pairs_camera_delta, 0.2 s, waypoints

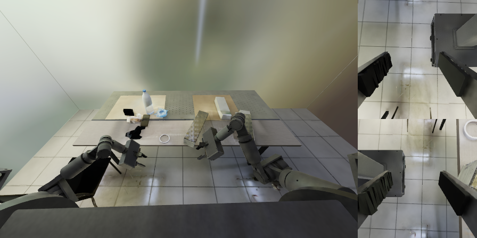R 126 214 728, -49 63 60, -2 -70 72, 62. L -242 295 811, 52 60 61, 2 70 -71, 62. Base. Camera 871, -1 -71 -70

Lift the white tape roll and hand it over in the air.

R: position x=+0 y=-1 z=+0 grip=-1 | L: position x=+0 y=-1 z=-1 rotation rx=+0.0 ry=-0.1 rz=+0.1 grip=-1 | base forward=+20 left=-5 turn_left=+0.0
